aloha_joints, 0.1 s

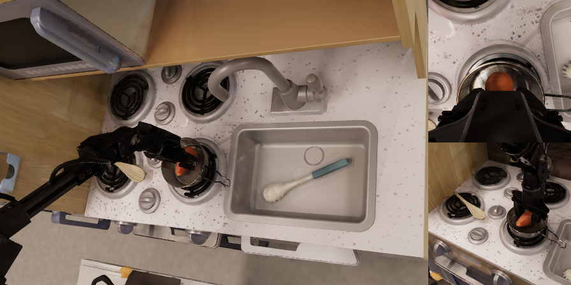R joints -11 16 28 3 43 3, 291 -56 116, 2 0 -100, -29 -96 0, 39. Camera 139 -503 767, 24 49 -84, 11 -87 -48
[-0.191, 0.275, 0.493, 0.052, 0.750, 0.054, 0.70]

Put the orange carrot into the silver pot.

[-0.192, 0.270, 0.492, 0.050, 0.759, 0.055, 0.69]
